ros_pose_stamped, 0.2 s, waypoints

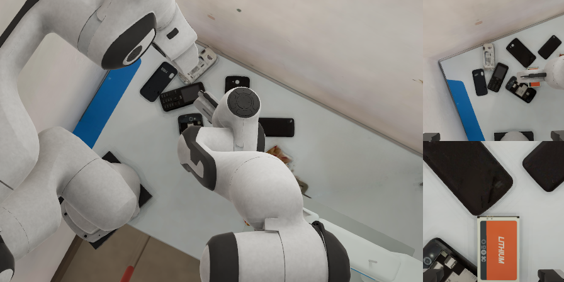R 312 132 87, -12 7 -99, 2 -100 -8, 68. L 295 305 448, -2 0 -100, -3 -100 0, 78. Camera 132 -24 1387, 11 12 -99, 72 -69 -1
right_pose: {position: {x: 0.3123, y: 0.1323, z: 0.0872}, orientation: {x: -0.998, y: -0.014, z: 0.058, w: 0.038}}
right_gripper: {position: 0.0682}
left_pose: {position: {x: 0.2951, y: 0.3049, z: 0.4475}, orientation: {x: -1.000, y: 0.013, z: 0.009, w: 0.001}}
left_gripper: {position: 0.0780}

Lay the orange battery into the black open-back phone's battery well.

right_pose: {position: {x: 0.3118, y: 0.1326, z: 0.0838}, orientation: {x: -0.998, y: -0.022, z: 0.054, w: 0.038}}
right_gripper: {position: 0.0688}
left_pose: {position: {x: 0.2952, y: 0.3053, z: 0.4483}, orientation: {x: -1.000, y: 0.013, z: 0.010, w: 0.001}}
